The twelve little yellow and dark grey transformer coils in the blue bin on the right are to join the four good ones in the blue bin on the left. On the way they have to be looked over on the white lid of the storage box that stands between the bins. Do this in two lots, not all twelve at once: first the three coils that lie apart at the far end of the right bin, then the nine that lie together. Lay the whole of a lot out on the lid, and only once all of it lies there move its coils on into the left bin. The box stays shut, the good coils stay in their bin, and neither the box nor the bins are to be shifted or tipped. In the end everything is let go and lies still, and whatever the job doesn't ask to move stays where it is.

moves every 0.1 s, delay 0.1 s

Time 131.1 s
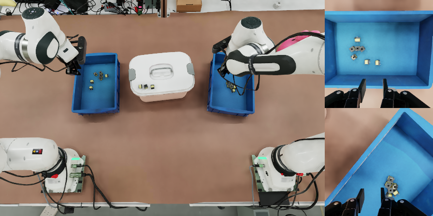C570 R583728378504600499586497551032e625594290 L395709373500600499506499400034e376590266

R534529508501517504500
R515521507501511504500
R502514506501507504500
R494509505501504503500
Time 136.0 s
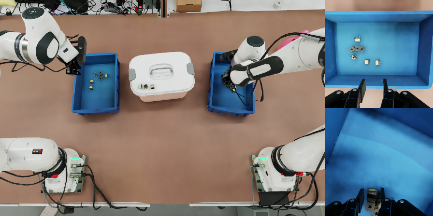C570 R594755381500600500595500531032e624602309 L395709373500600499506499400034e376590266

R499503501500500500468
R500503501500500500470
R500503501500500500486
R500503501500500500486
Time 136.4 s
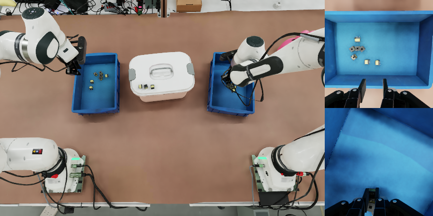C570 R594755381500600500595500531015e624602309 L395709373500600499506499400034e376590266

R500503501500500500486
R500503501
R500503501
R500503501
R500503501
R500503501
R500503501
R500503501
R500503501
R500503501
R500503501
R500503501
R500503501
R500503501
R500503501
R500503501
R500503501
R500503501
R498490501
R497478500
R487458498500493500490
R477437495499487500490
R462423488499479500490
R452416481499475500490
R442420475499472501490
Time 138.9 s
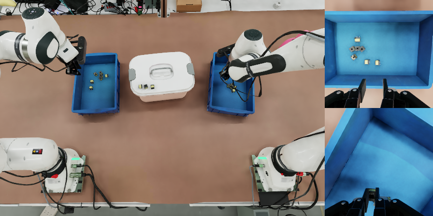C570 R585741383501600502589498546015e624598302 L395709373500600499506499400034e376590266

R438428471498471501490
R434438470497471501490
R432445471497471501490
R430451472496471501490
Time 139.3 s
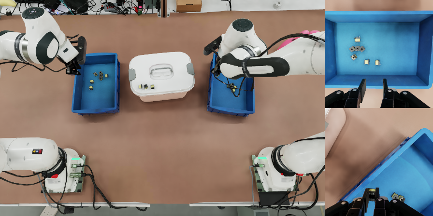C570 R568725378501600503575497566015e623595292 L395709373500600499506499400034e376590266

R428454473496471501490
R426458473496471501490
R424462473496471501490
R422469474496470500490
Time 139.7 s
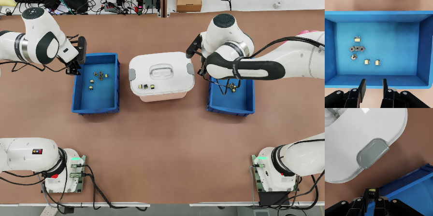C570 R547714372500600504554497584015e619595290 L395709373500600499506499400034e376590266

R421474476496470499490
R421479478496470499490
R420483480496470499490
R420490480496469499490
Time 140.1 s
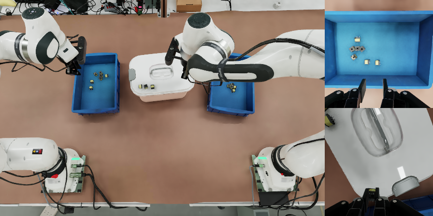C570 R523707365499600503528497596015e613598295 L395709373500600499506499400034e376590266

R419495481496469498490
R428505482496472498490
R437513484496476499490
R457517489497483499490
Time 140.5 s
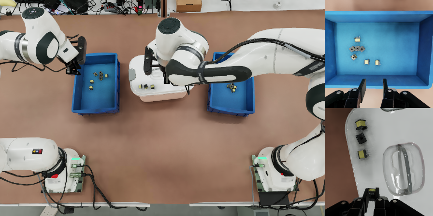C570 R501709360499600503501497600015e603605303 L395709373500600499506499400034e376590266

R474518493497489499490
R488509496497493499490
R495500497498495500490
R497493498499496500490
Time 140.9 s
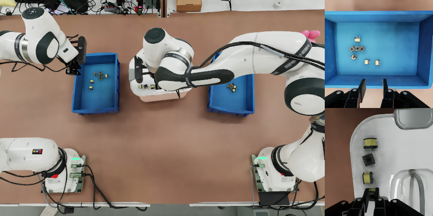C570 R492718358500600501492499600015e596613309 L395709373500600499506499400034e376590266

R498496497499496500490
R498496496499496500490
R498497496499496500490
R498498496498496500490
R498498496498497500490
R498498496498497501490
R498498496498497501490
R498498496498497501490
R498498496498497501490
R498498496498497501518
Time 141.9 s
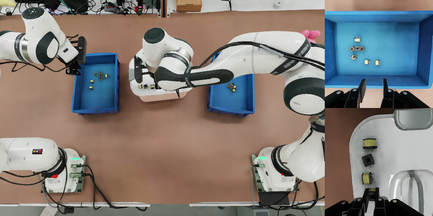C570 R492718358501600501491499600015e596613309 L395709373500600499506499400034e376590266

R498498496498498501518
R498498496498499501518
R498497497498499501508
R499494498
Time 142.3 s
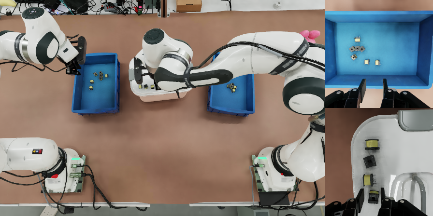C570 R492719358501600500489500599033e596614310 L395709373500600499506499400034e376590266

R500492500
R501493499
R502495498
R503497497
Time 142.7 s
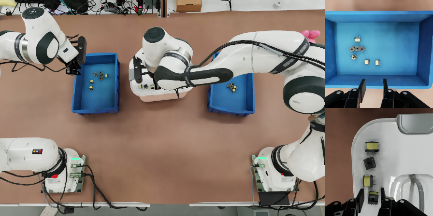C570 R491718358499600500489500599033e596614310 L395709373500600499506499400034e376590266

R504498497
R504498498
R504498498
R504498499
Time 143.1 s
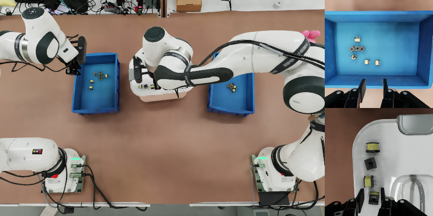C570 R491718358499600499489501599033e596614310 L395709373500600499506499400034e376590266

R503498499
R503498499
R502499499
hold
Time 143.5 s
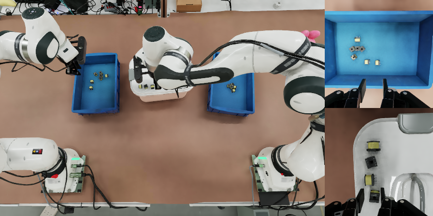C570 R491717357500600499489501599033e596613310 L395709373500600499506499400034e376590266

hold
R501502499
hold
hold
hold
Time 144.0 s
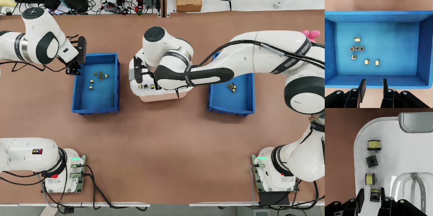C570 R492717357500600499489501599033e596613310 L395709373500600499506499400034e376590266

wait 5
R504487502501501500500
R508473503
R531463507501505500506
R554459510500507499506
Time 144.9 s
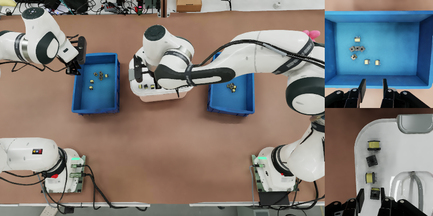C570 R492714357499600500489500599033e598611308 L395709373500600499506499400034e376590266

R578470514500509499506
R593483516500510498500
R599499515501511498500
R597509514501511499500
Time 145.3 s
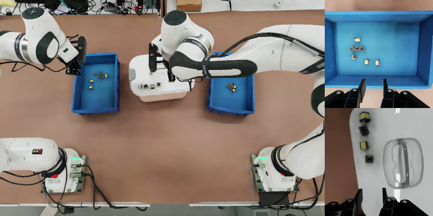C570 R511705362500600498499502600039e608602301 L395709373500600499506499400034e376590266

R594517512502511500500
R591520512502511500500
R588522512502510500500
R586523512502510500500
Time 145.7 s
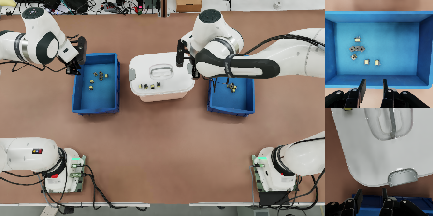C570 R540710367501600498511502599039e618595291 L395709373500600499506499400034e376590266

R583525512502510501500
R581527512502510501500
R579530513502510501500
R578533513501510500500
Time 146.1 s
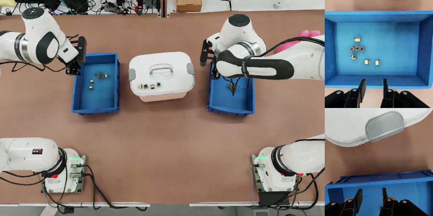C570 R566719371500600499523501597039e624593285 L395709373500600499506499400034e376590266

R571535512501509500500
R564537512501508501500
R546535510501506501500
R530534509501504501500
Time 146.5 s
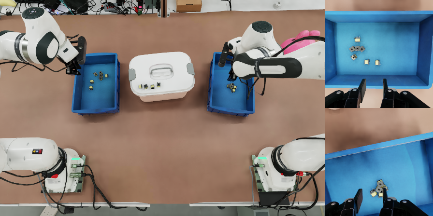C570 R590729374500600499534500594039e627592286 L395709373500600499506499400034e376590266

R512525508
R500517507
R495509508
R495505508
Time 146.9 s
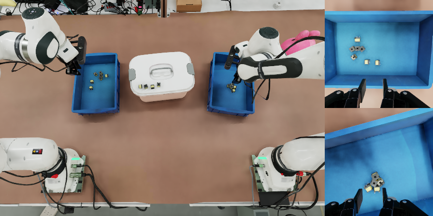C570 R596735374500600500538500593039e628593289 L395709373500600499506499400034e376590266

R495503508
R495503508
R495503507
R496503506
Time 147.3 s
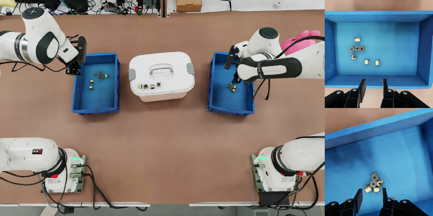C570 R596736375499600500537500593039e628593290 L395709373500600499506499400034e376590266

R497503505
R499502504
R501501502
R502500501
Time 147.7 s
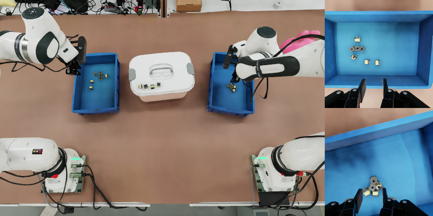C570 R594737376499600500536501593039e627594291 L395709373500600499506499400034e376590266

R502499500
R502498499
R501498499
R501498499
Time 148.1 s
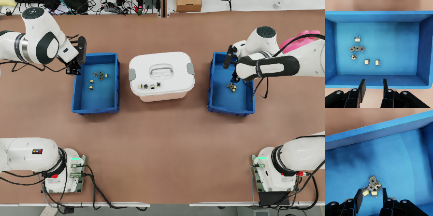C570 R595737377499600500535500594039e627594292 L395709373500600499506499400034e376590266

R500498499
R500498499
R500498499
R501498499
R498509499
R496520500500500499500
R495532499
R495543498499499500500
R495544498
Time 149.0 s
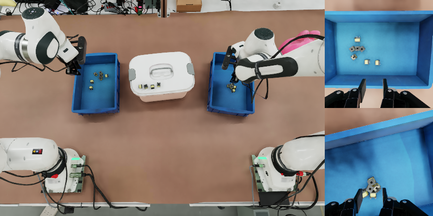C570 R594740377501600501535499594039e627595295 L395709373500600499506499400034e376590266

R496540498
R498528499
R499516501
R501508503
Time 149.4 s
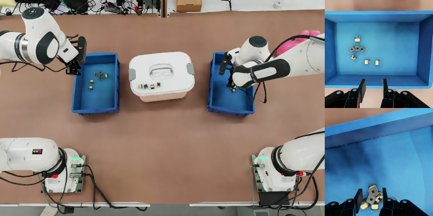C570 R593750376500600500534500594039e626598302 L395709373500600499506499400034e376590266

R501504504
R502503503
R502504502
R501504501
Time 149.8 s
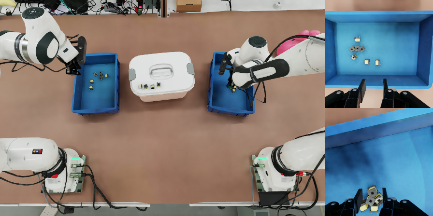C570 R593750376500600500534500594039e626598303 L395709373500600499506499400034e376590266

R500504501
R498504500
R497502500
R497505500
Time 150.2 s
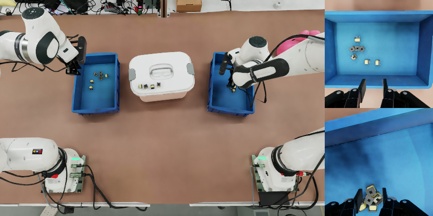C570 R594751376500600500534500594039e626599304 L395709373500600499506499400034e376590266

R498508500
R500510500
R501511500
R501510500
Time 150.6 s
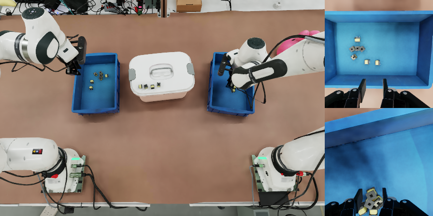C570 R593753376500600500534500594039e625600306 L395709373500600499506499400034e376590266

R500509500
R500505500
R500502500
hold
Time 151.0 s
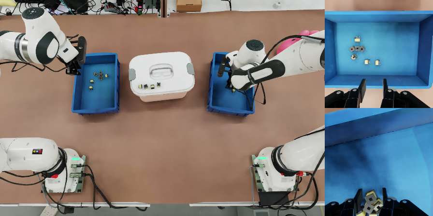C570 R593756376500600499534501594039e625601308 L395709373500600499506499400034e376590266

hold
R501498501501500500461
R501498500501500500461
R501499500500500500463
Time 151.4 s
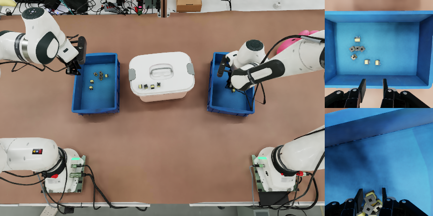C570 R593756377500600500534500594029e625601309 L395709373500600499506499400034e376590266

R501499499500500500480
R501499498500500500485
R501499498500500500485
R501499498500500500485
R501499498
R501499498
R501499498
R501499498
R501499498
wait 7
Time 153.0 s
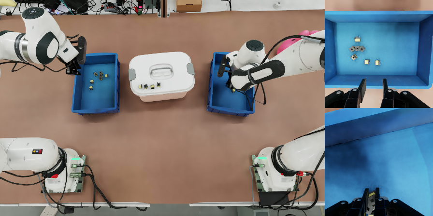C570 R593756376500600500534500594015e625601308 L395709373500600499506499400034e376590266

hold
R500499501
R499499502
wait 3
R498488501
R497477501
R488457498500498500490
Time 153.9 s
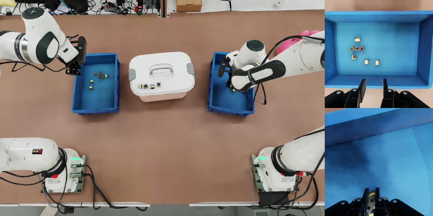C570 R593755377500600501534499594015e625600307 L395709373500600499506499400034e376590266

R479441493499495500490
R463430488498492500490
R451426486498490500490
R439430484498489500490
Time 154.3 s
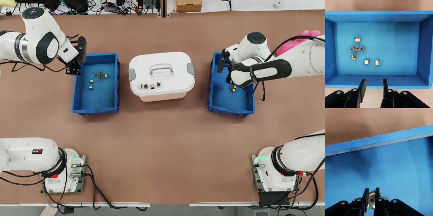C570 R588740376501600502531498595015e625596296 L395709373500600499506499400034e376590266

R431438483498488501490
R425447482497488501490
R421455483496488501490
R418461483496489501490
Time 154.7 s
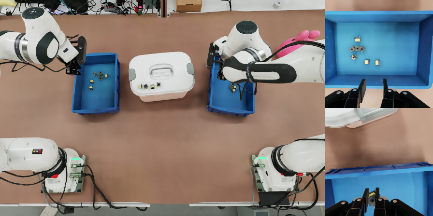C570 R569721372501600503519496598015e624592284 L395709373500600499506499400034e376590266

R415466484496490501490
R412472484496491501490
R409478485495490501490
R407487488495490500490
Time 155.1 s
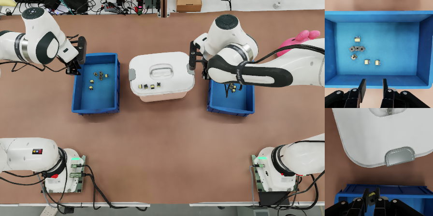C570 R546708365500600504507496600015e621593283 L395709373500600499506499400034e376590266

R406493491496490499490
R407503493496490499490
R408511493496490499490
R421523496495492499490
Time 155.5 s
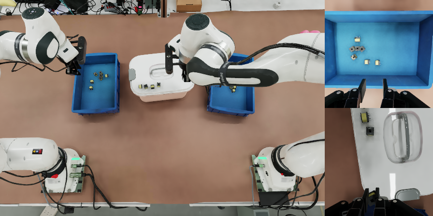C570 R520703359499600504496496600015e614596291 L395709373500600499506499400034e376590266

R433532498495493499490
R454537502496496498490
R470537505497499498490
R482529506497500498490
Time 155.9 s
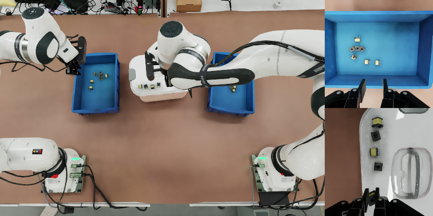C570 R503709357499600502489498599015e605603301 L395709373500600499506499400034e376590266

R489521507
R491515507
R492513506
R492512506
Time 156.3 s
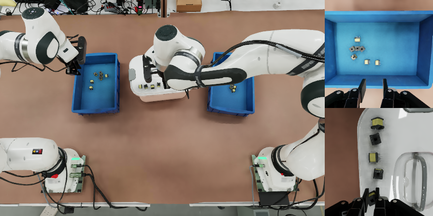C570 R501714357500600500489500599015e603607305 L395709373500600499506499400034e376590266

R492513506
R492513506
R492513506
R492512506
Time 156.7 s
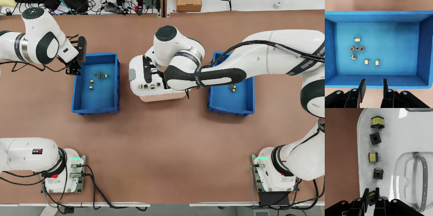C570 R502715357500600500488500599015e602607305 L395709373500600499506499400034e376590266

R492511506
R492510506
R492510506
R492509505500501500518
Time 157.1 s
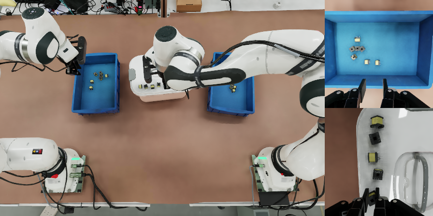C570 R501716357500600500489500599015e602607306 L395709373500600499506499400034e376590266

R493507504500501500518
R495503503500500500518
R497500501500500500508
R500497500
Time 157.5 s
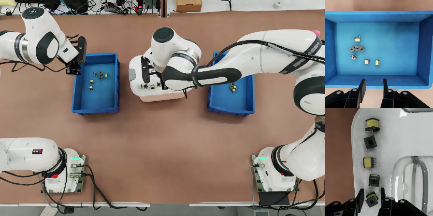C570 R499719358500600500489500599033e600609308 L395709373500600499506499400034e376590266

R502497499
R503497499
R504498498
R504498498
R504498498
R504498498
R504498499
R504498499
R504498499
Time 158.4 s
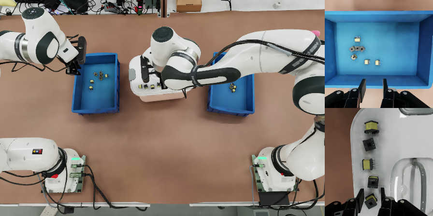C570 R499718359500600500489500599033e600610308 L395709373500600499506499400034e376590266

R503499499
R502499499
R502500499
R502501499
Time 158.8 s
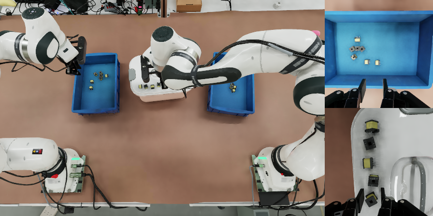C570 R499718358501600500489500599033e600609308 L395709373500600499506499400034e376590266

R501501499
hold
hold
hold
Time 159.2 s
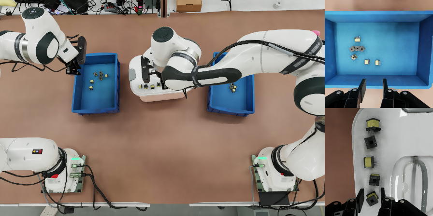C570 R500718358501600500489500599033e601609307 L395709373500600499506499400034e376590266

hold
R502486501500502501500
R504473501500503501500
R516461501500511501508
R527454500499518501508
R541461499498524501508
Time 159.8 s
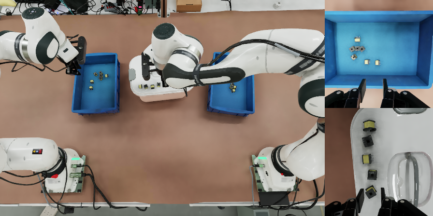C570 R501711359501600502494498600037e603607305 L395709373500600499506499400034e376590266

R552471499497526501500
R559485498497527501500
R562495497497527501500
R560503497498527502500
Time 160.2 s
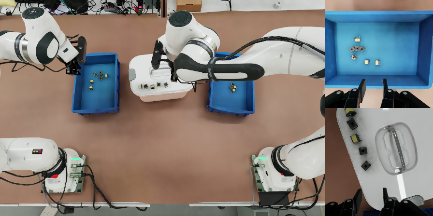C570 R518702361502600501523498597041e611599295 L395709373500600499506499400034e376590266

R557508498499527503500
R555512498499528503500
R554513498499528503500
R553515499500528504500
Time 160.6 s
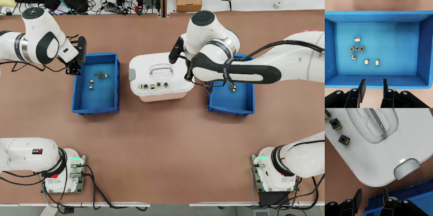C570 R534705362503600500546498589041e617595288 L395709373500600499506499400034e376590266

R551515500500527504500
R550516500500527504500
R549517500500527504500
R548518501501527504500
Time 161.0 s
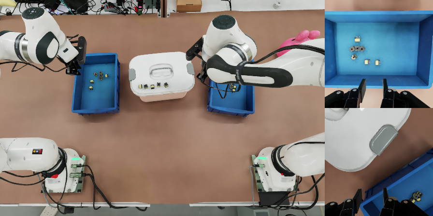C570 R551710362503600500569498572041e622592282 L395709373500600499506499400034e376590266

R548519501501527504500
R547520501501528503500
R547521502501528503500
R546521503501528503500
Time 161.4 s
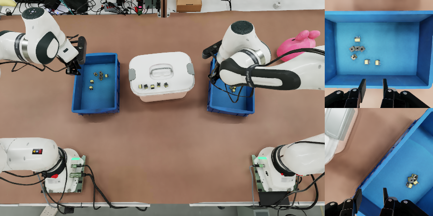C570 R568717363503600499586498551041e625591278 L395709373500600499506499400034e376590266

R545522503501527504500
R544523504501527504500
R544523504501527504500
R544524505502527503500
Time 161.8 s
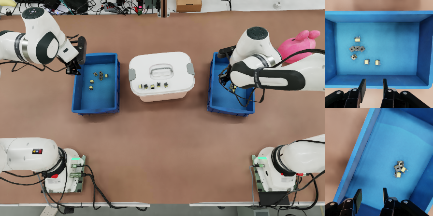C570 R584725363503600499597498525041e627591277 L395709373500600499506499400034e376590266

R543525505502528503500
R535525505502523503500
R529525505501519502500
R515518506501512502500
